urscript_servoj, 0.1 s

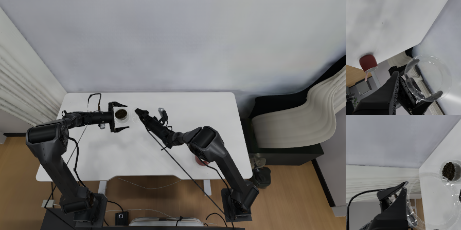R joints 45 135 -71 3 -51 82, 411 118 239, 70 70 -15, -3 -18 -98, 74. L joints 12 115 -59 -80 59 -10, 403 193 240, 34 -79 -50, 88 8 47, 98. Camera -88 -26 1059, 52 -2 -86, -3 -100 1
servoj([0.7928, 2.3520, -1.2398, 0.0546, -0.8920, 1.4282]) # right
rq_move(65) # right
servoj([0.2152, 2.0125, -1.0333, -1.3977, 1.0244, -0.1781]) # left
rq_move(4) # left

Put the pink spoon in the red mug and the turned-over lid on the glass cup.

rq_move(82) # right
servoj([0.1622, 2.0134, -1.0331, -1.4373, 0.9943, -0.1840]) # left
rq_move(0) # left
